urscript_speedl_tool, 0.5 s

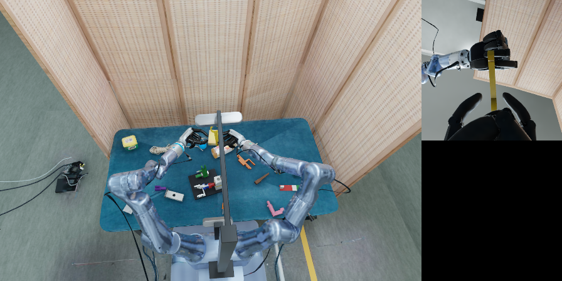R 22 993 630, -100 -8 -2, -4 30 95, 9, tips -27 101 104, -49 109 129, -52 87 95, -55 85 65, -70 83 53. L -30 966 634, 99 -14 7, -4 23 97, 29, tips 21 100 116, 44 119 138, 38 76 82, 48 74 63, 62 70 51. Camera 1406, -1 84 54, 100 1 0

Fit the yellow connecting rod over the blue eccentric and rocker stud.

speedl(in_tool([0.000, 0.000, 0.000, 0.00, 0.00, 0.00]), a=5) # right
rq_move(255) # right
set_thumb([0.000, 0.000, 0.000]) # right
set_index([0.000, 0.000, 0.000]) # right
set_middle([0.000, 0.000, 0.000]) # right
set_ring([0.000, 0.000, 0.000]) # right
set_little([0.000, 0.000, 0.000]) # right
speedl(in_tool([0.002, 0.005, 0.022, -0.04, -0.09, -0.11]), a=5) # left
rq_move(177) # left
set_thumb([0.000, 0.000, 0.000]) # left
set_index([0.000, 0.000, 0.000]) # left
set_middle([0.000, 0.000, 0.000]) # left
set_ring([0.000, 0.000, 0.000]) # left
set_little([0.000, 0.000, 0.000]) # left
